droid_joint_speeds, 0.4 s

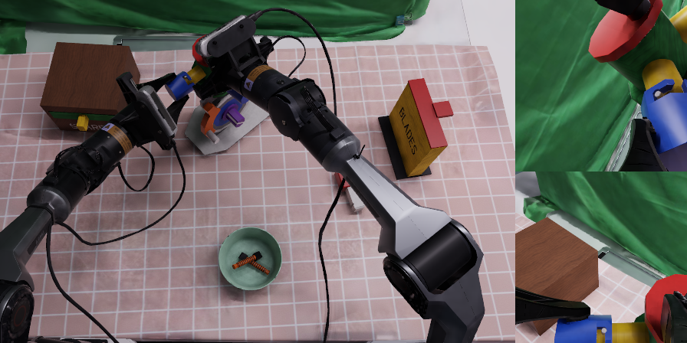R joints 35 112 -104 11 20 -13, 476 73 273, 69 59 -42, 65 -76 0, 15. L joints -9 92 -51 51 -34 6, 442 137 210, 79 -56 -24, -53 -45 -72, 35. Camera 10 -3 912, 37 -1 -93, 1 -100 1

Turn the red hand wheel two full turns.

[-0.08, 0.01, -0.01, 0.21, 0.03, -0.23, 1.00, 0.00, 0.00, 0.00, 0.00, 0.00, 0.00, 1.00]
